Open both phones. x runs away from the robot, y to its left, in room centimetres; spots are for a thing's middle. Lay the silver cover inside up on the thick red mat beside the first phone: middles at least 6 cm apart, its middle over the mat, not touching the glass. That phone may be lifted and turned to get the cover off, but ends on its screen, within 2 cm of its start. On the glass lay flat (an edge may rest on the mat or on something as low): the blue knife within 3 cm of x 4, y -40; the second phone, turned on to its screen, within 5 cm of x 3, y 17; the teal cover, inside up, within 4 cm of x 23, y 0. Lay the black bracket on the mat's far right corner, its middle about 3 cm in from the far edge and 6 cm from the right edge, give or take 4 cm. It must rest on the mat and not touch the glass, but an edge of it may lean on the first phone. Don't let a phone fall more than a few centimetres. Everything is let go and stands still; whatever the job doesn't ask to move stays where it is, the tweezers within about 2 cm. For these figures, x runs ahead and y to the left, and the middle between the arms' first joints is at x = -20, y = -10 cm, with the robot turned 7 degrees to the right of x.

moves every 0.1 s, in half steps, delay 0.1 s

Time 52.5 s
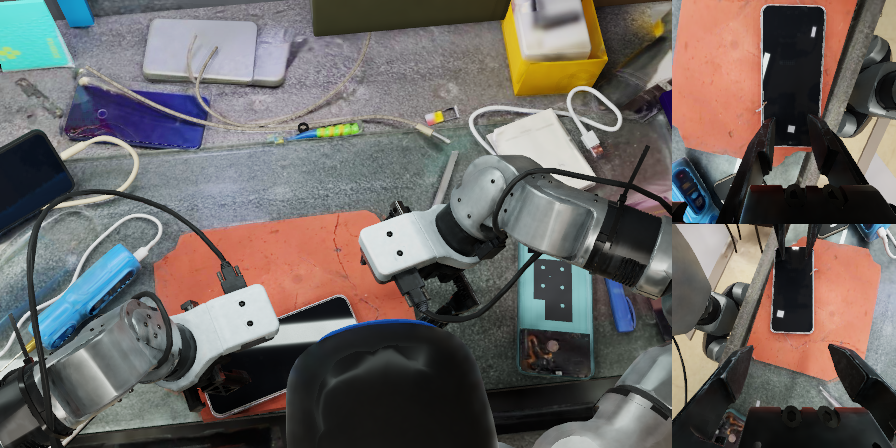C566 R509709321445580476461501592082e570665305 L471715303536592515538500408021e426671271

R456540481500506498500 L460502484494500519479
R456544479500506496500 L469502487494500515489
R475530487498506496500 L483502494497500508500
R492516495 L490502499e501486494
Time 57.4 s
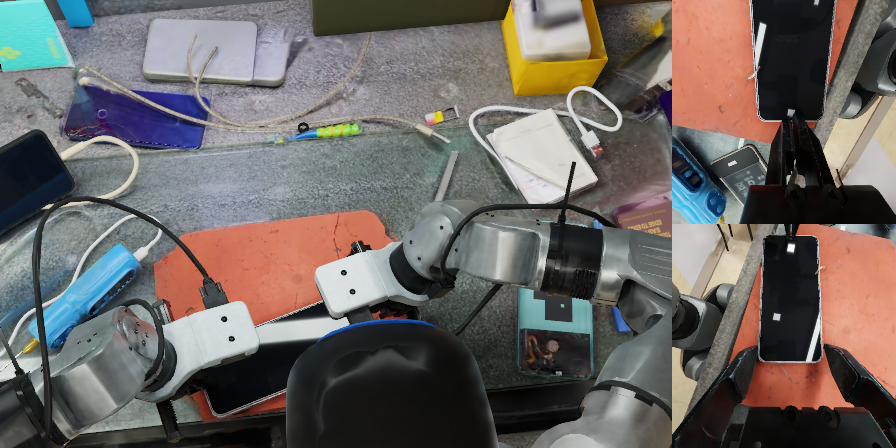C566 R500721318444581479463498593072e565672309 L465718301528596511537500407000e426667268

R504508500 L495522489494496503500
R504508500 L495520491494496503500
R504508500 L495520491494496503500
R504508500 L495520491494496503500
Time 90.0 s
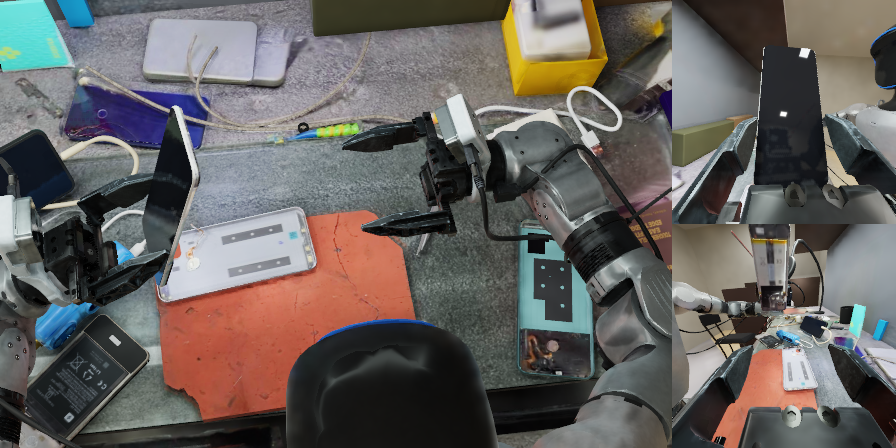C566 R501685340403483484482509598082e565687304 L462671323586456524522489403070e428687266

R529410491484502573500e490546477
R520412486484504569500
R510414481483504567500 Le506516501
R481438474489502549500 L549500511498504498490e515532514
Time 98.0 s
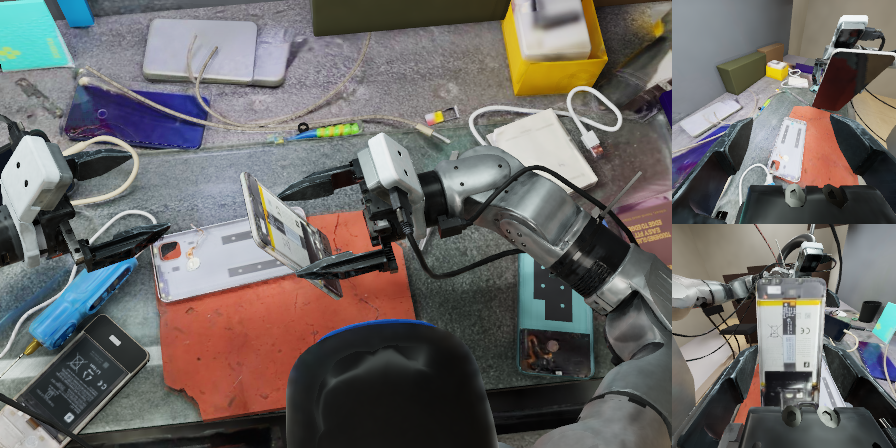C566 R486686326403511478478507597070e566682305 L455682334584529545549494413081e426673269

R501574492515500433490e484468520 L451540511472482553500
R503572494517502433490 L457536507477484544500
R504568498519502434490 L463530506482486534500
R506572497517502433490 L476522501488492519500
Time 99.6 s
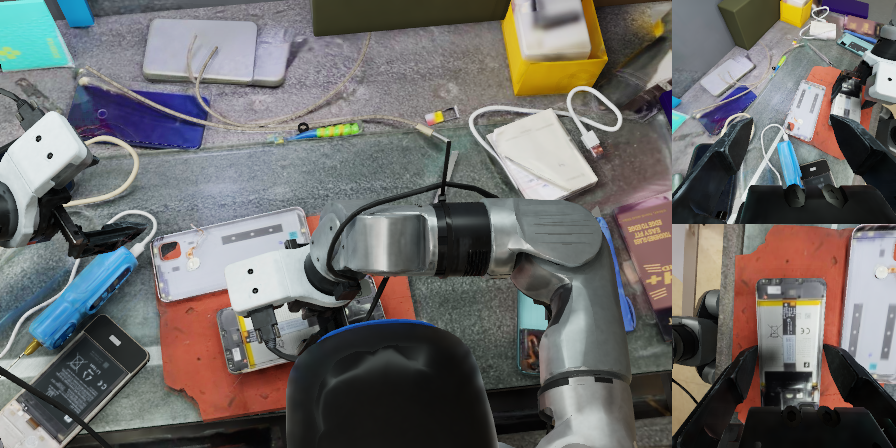C566 R488720318464592487476504597070e542668316 L448687336564563545557500418081e427668273

R502498516504506500490 L492502501
R502498516504506500490 L492502501
R502498516502506500490 L492502501
R502498516502506500490 L494502499
R502498516502506500490 L496500500
R502498516504506500490
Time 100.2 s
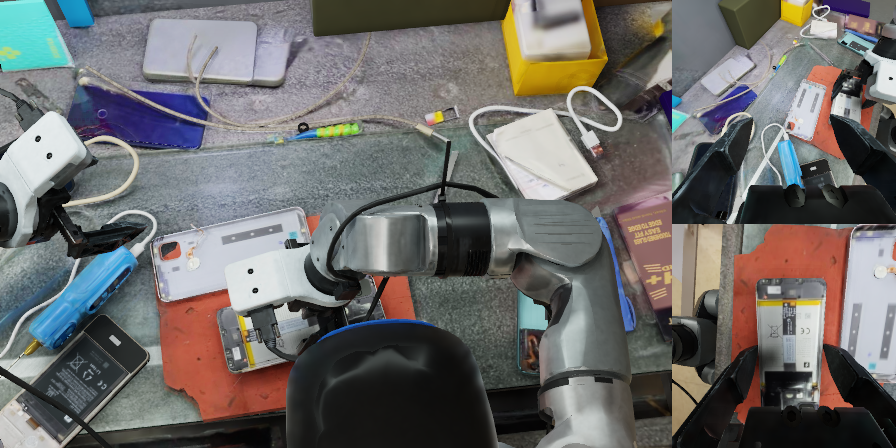C566 R488720318464592487476504597070e542668316 L447687336563563545558500418081e427668273

R502498516504506500490
R502498516504506500490
R502498516502506500490
R504506521504508498490
R503512525506508499490
R505518529508508497490
R505520531508508497490
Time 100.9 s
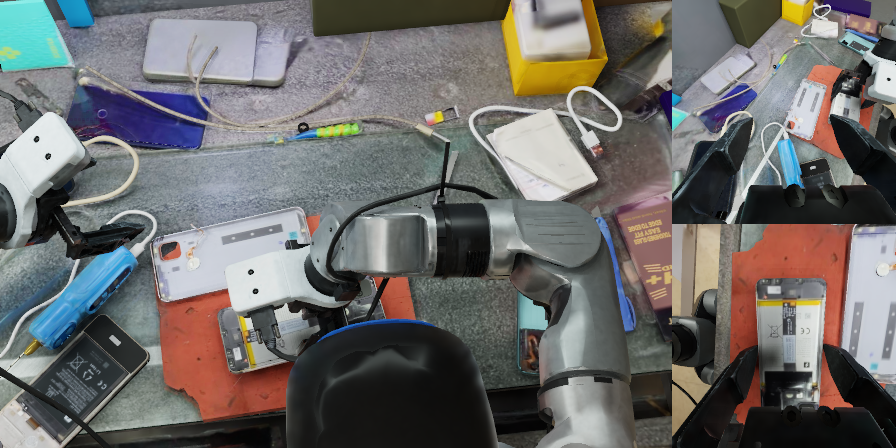C566 R488721319465593488476503597070e542669316 L447687336563563545558499419081e427667273

R503514525508508499490
R502506520506506499490
R502504518506506501514
R504504519504506498510
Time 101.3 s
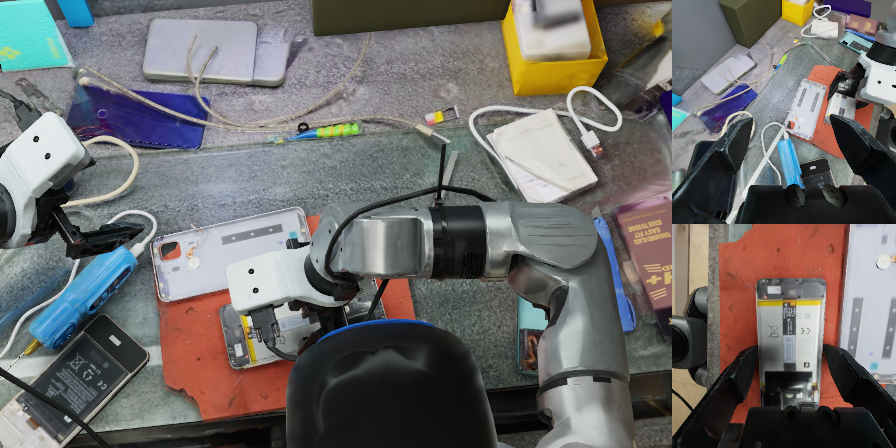C566 R488723320465593490477502597070e542669315 L447687336563563545558499419081e427667273

R504504517504506498508
R506504517502506498500
R504504515502506498500
R504504515502506498500
R504504517504506498500
R504502515504506498500
R504502515504506498500
R504504515502506498500
R506504517502506498500
R506504517502506498500
R504504515504506498500
R504504517504506498500
R504504515502506498500
R504504515502506498500
R504504515502506498500
R504502515504506498500
R504504515504506498500
R504504515504506498500
R506504517502506498500
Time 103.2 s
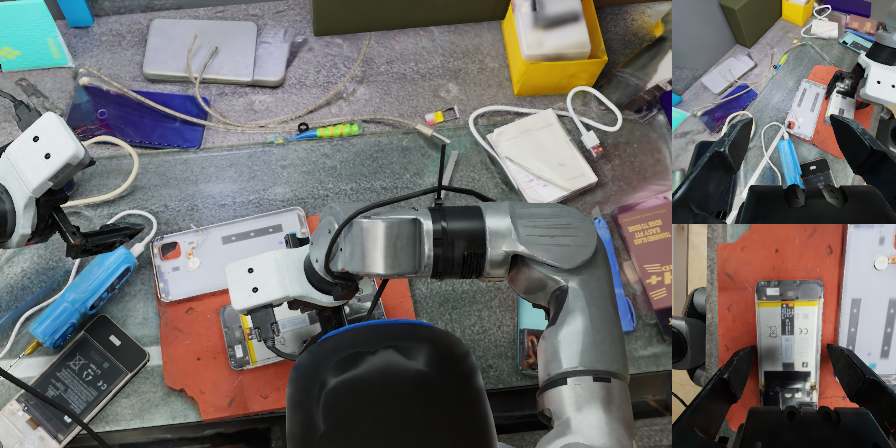C566 R488723320465593491477501597079e542670315 L447687336563563545558499419081e427667273

R506504515502506498500
R506502515502506498500
R506502515502506498500
R506484515502506498500
R506466515502506498500
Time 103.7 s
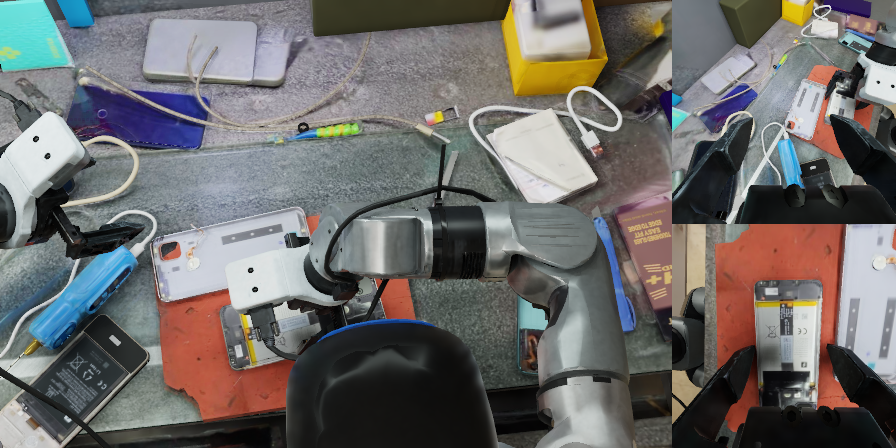C566 R488722321465593491478501597079e543668315 L447687336563563545558499419081e427667273

R529448515502510496500
R549442511500512496500
R594462508499518492500
R620484503497520490500
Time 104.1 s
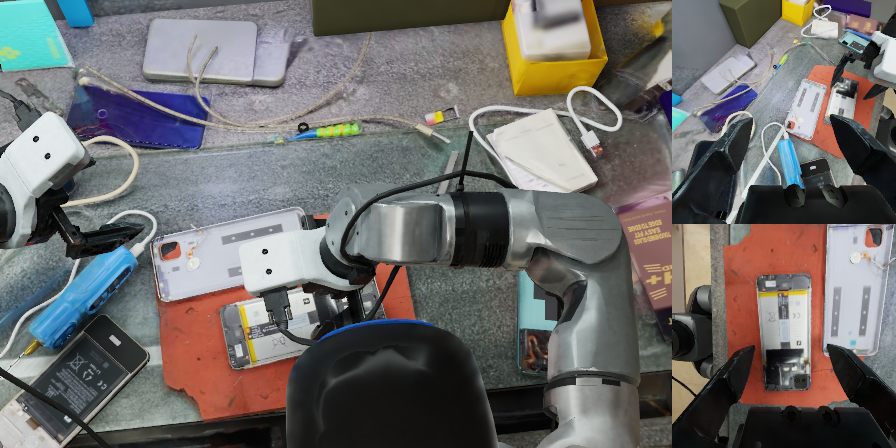C566 R496714323467594494483500599079e550664314 L447687336563563545558499419081e427667273

R639500501497522488500
R639504497497520488500
R639504499497520488500
R639506499497518490500
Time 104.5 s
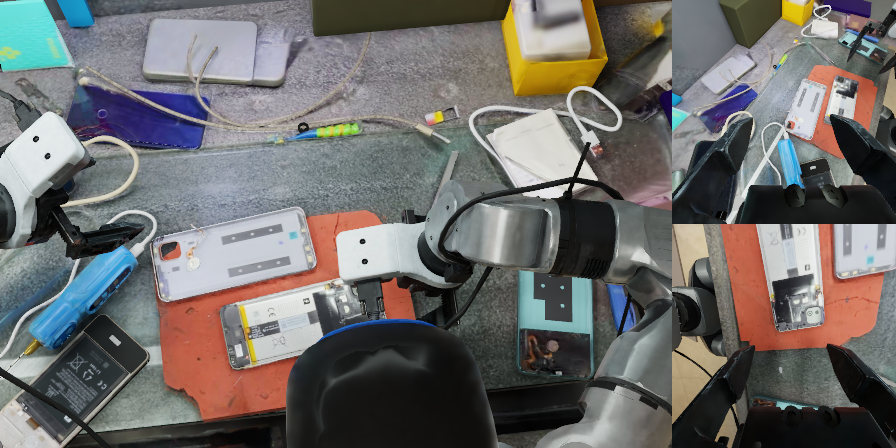C566 R522713321473596495496504600079e568660306 L447687336563563545558499419081e427667273

R640508503499518488500
R640508505499518488500
R632512504499516488500
R626516506499516488500
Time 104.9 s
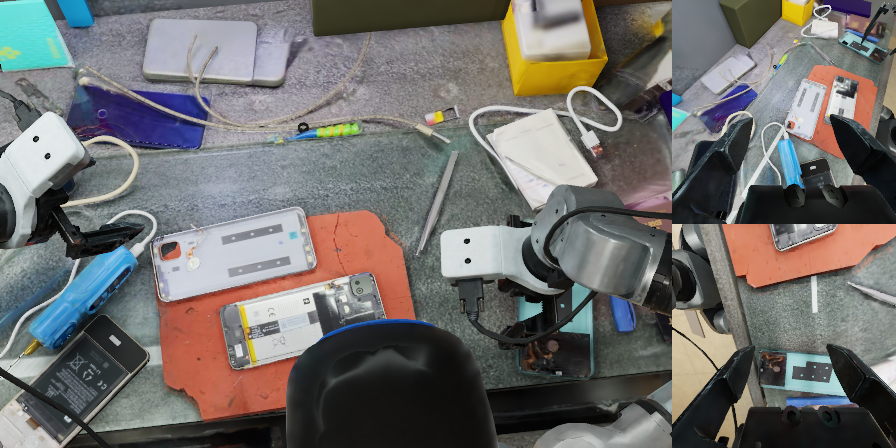C566 R545714320478597496507506600079e580656292 L447687336563563545558499419081e427667273

R584524509499512490500
R545530509501508494500
R519524508500504496500
R519512508502506496500
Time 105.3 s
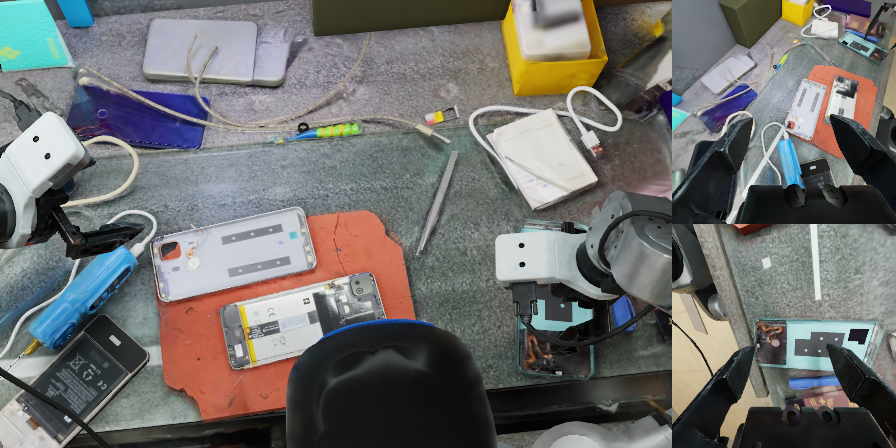C566 R554717319479598495509507599079e584655286 L447687336563563545558499419081e427667273

R517504510503506494500
R519504508503506494500
R519504508501506494500
R517504506501506494500
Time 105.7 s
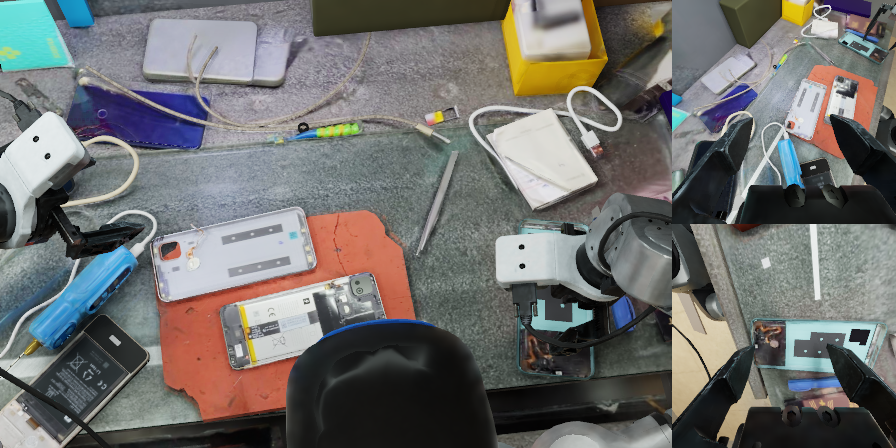C566 R554718320480598496509506599079e584656286 L447687336563563545558499419081e427667273

R517504506500506496500
R517504506502508496500
R517504508502506496500
R517504506500508496500
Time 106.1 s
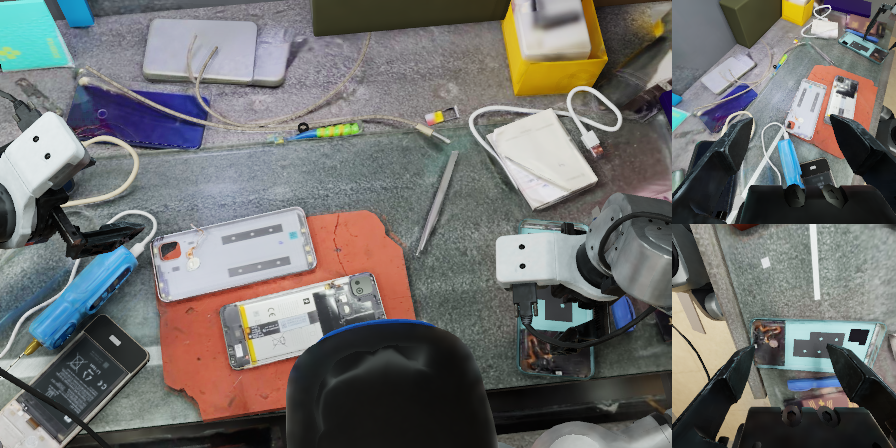C566 R554718320480598496509506599079e584656286 L447687336563563545558499419081e427667273

R515504506500506496500
R515504506500506496500
R515504506500506496500
R515504506500506496500
R515504506500506496500
R522514502501508494500
R522522498501510492500
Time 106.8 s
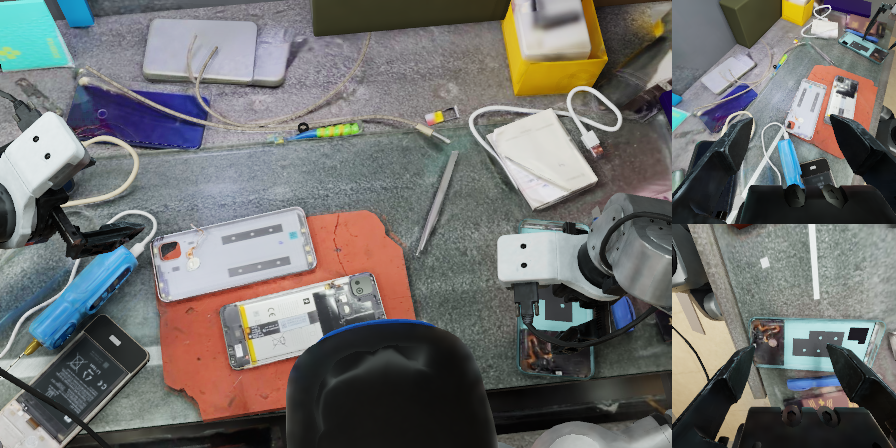C566 R555719320480598496510506599079e584656286 L447687336563563545558499419081e427667273

R521530496501510492500
R521534494501508494500
R513534495498504496500
R508528497
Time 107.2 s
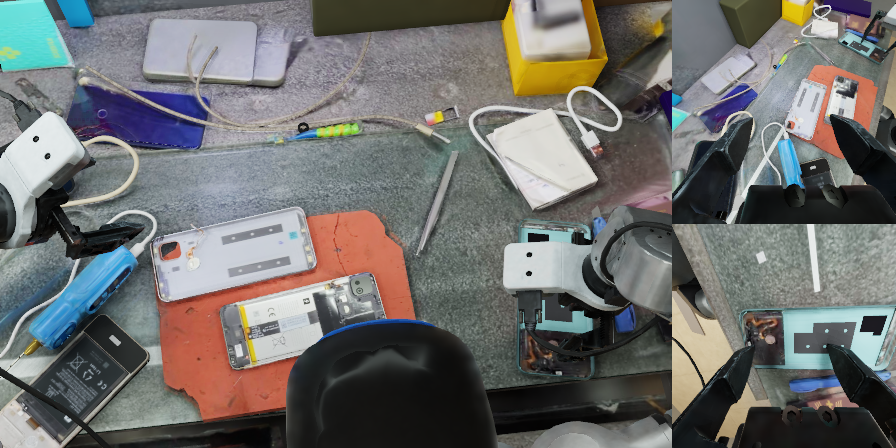C566 R557723319483598497514506599079e584657286 L447687336563563545558499419081e427667273

R506520503
R508518499
R508518497496504498494
R509516495494504497494
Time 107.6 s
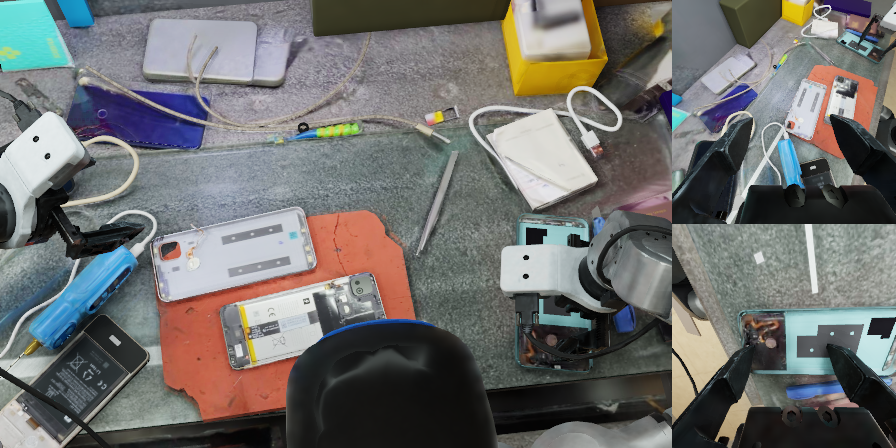C566 R557725321482598499513503599077e584658287 L447687336563563545558499419081e427667273

R511516495494504497488
R511516495494502497491
R511516495494502497487
R511516495494502495490
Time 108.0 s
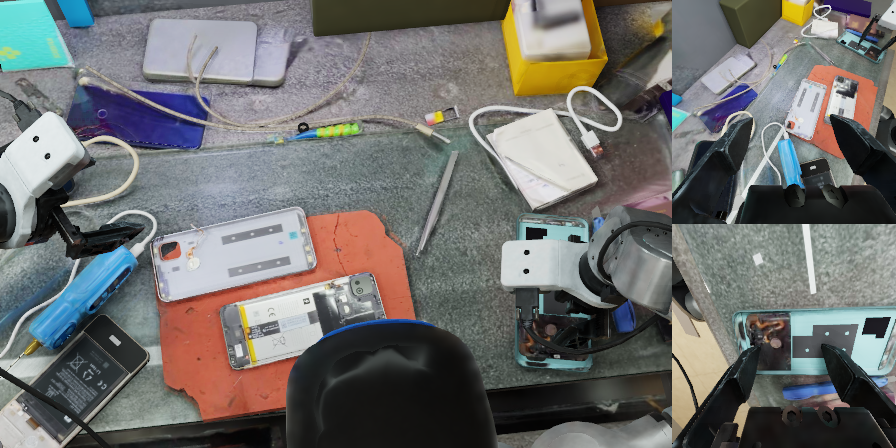C566 R557725322482598500514503599064e584658287 L447687336563563545558499419081e427667273

R511516495494502495487
R511516495494502495491
R511516495494502495492
R511516495494504495495
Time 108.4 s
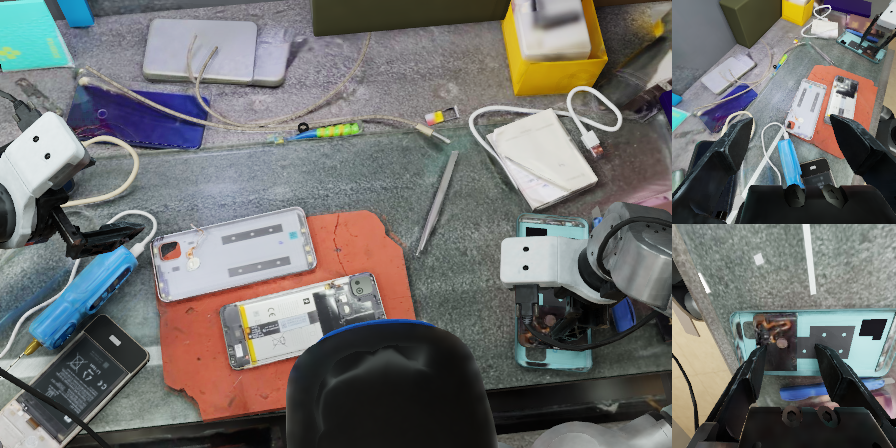C566 R557725323482598499513503599051e583658288 L447687336563563545558499419081e427667273

R511506495494504495500
R511496493496504496500
R509490487
R508484483500502496500
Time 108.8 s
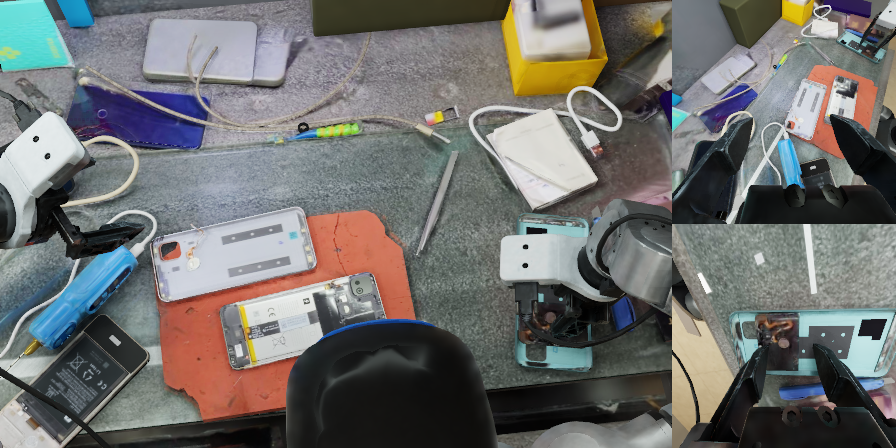C566 R558725322484599498515504599047e583658288 L447687336563563545558499419081e427667273

R502486482504502498510
R500490486506502499510
R500496486506502501506
R501498488
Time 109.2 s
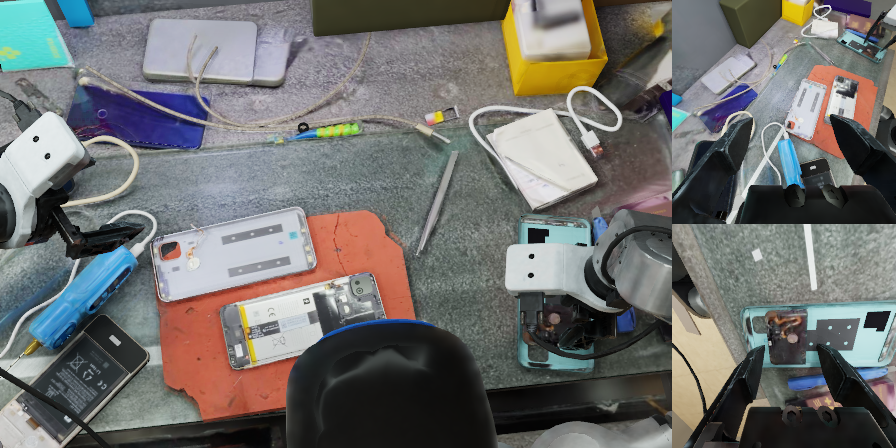C566 R558723320485599501515502599056e584656285 L447687336563563545558499419081e427667273

R501498490
R499498490502500498500
R501500492
R502500496
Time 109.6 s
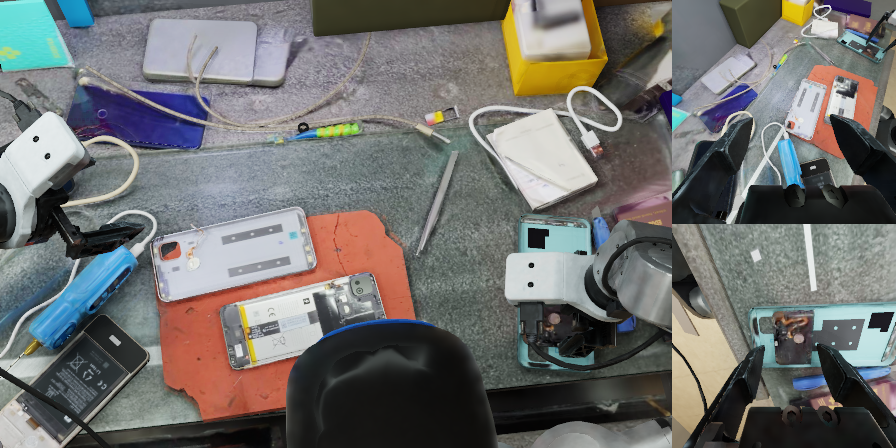C566 R558722318485599502514500599056e584655284 L447687336563563545558499419081e427667273

hold
hold
hold
hold
R495506506500498502500
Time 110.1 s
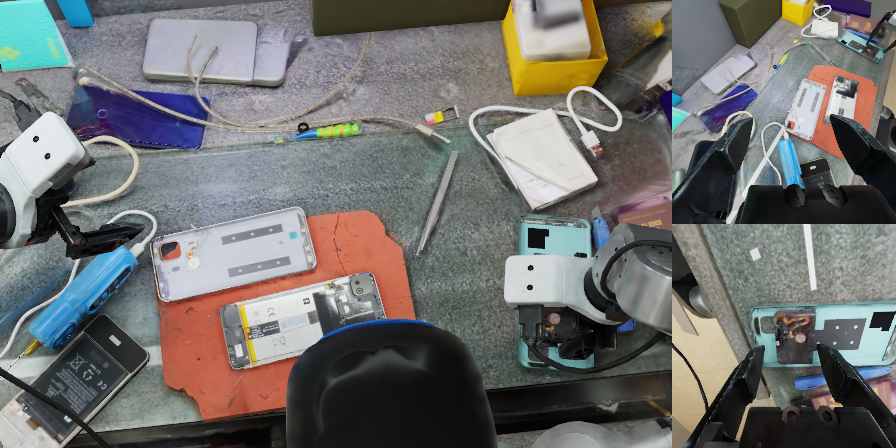C566 R558722318485599502515500599056e584656284 L447687336563563545558499419081e427667273

R487512511500494504500
R489518509502494504500
R497520506
R504514502
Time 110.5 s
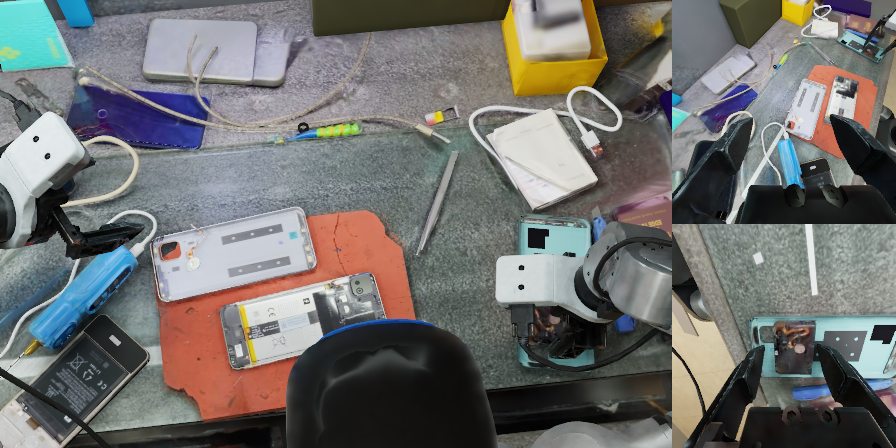C566 R555725318482598501512501599056e584657285 L447687336563563545558499419081e427667273

R504506502
R504506498
R504506498
R504506498
R504506496
R504506496
R504504496
R504504496
R504504496
R504504496
R504504496
R504504496
R504504496498502500460
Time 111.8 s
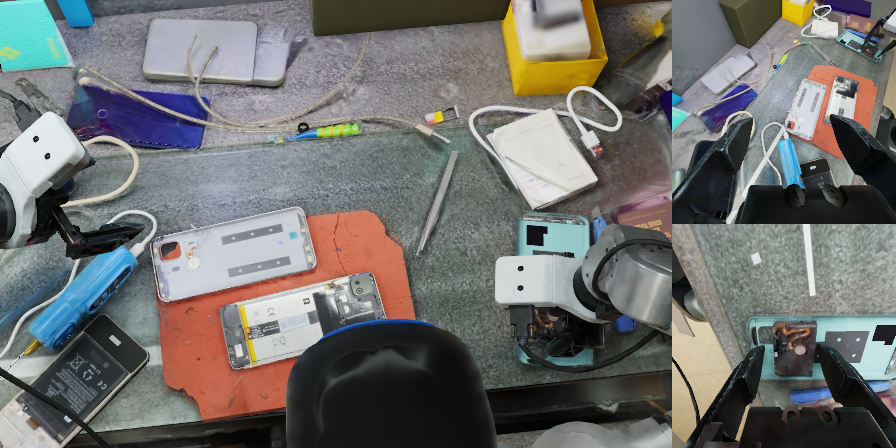C566 R555725319482598503511499599056e584657286 L447687336563563545558499419081e427667273

R504504496498502500460
R503504494496500500460
R503504494496500500460
R503504494496502498460
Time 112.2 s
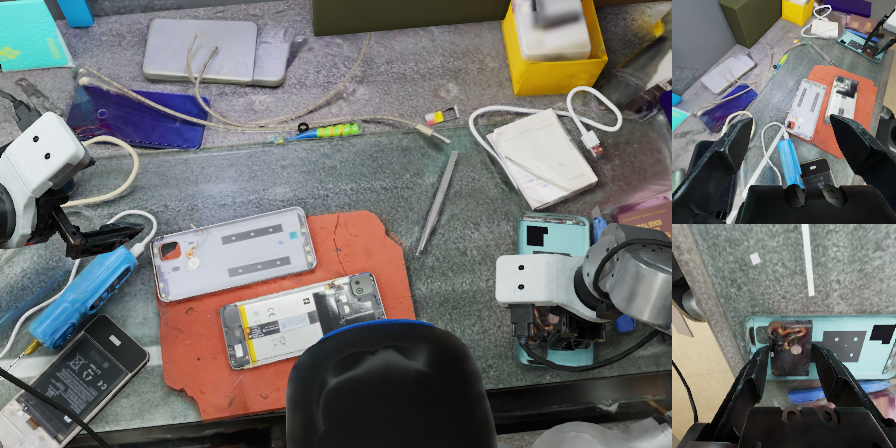C566 R555725320482598503511499599046e584657286 L447687336563563545558499419081e427667273

R503504494
R503504494
R503504494
R501504494
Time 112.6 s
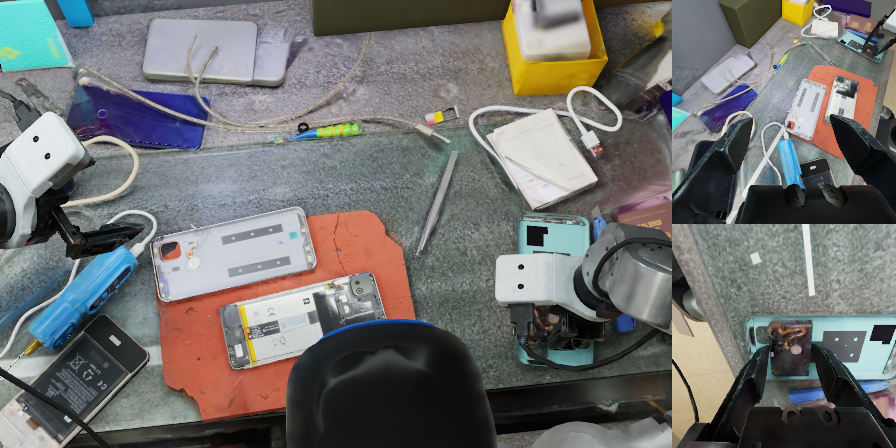C566 R555725320482598503511499599046e584657286 L447687336563563545558499419081e427667273

R501504494
R501504494
R503504494
R503504494
R501504494
R501504494
R501504494
R501504494
R501504494
R501496494
R501488494
R503476494
R500464498
R483450510504496502490
R468444517502494502490
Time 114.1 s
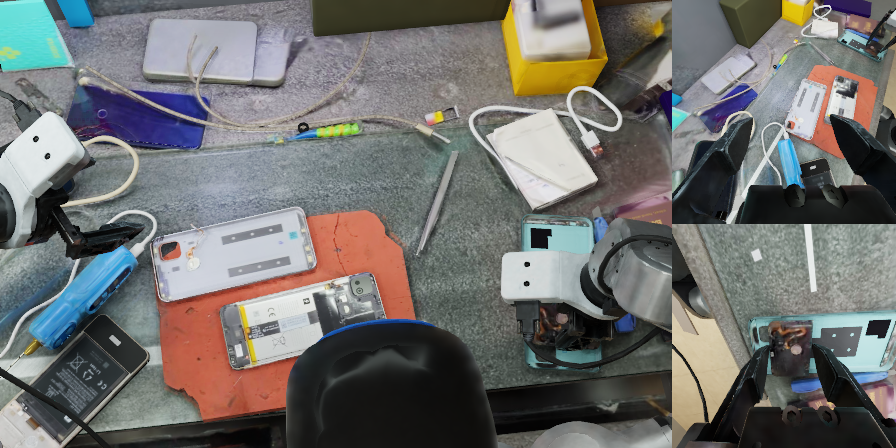C566 R557722319484599501513501599046e584656286 L447687336563563545558499419081e427667273

R430460533502486502490
R400478545500480502490
R383488556502480502490
R389488562504484500490
